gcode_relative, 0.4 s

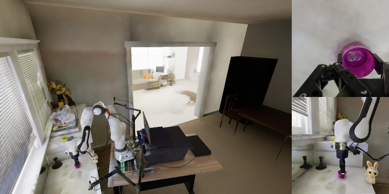R 452 54 -187, -1 -1 -100, -44 90 0, 58. Camera -70 1235 1011, -16 -91 -37, -98 18 0

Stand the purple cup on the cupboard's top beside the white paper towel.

G91 G1 X0.6 Y-0.9 Z0.7 A-0.3 B-0.4 C-0.2 S18.4
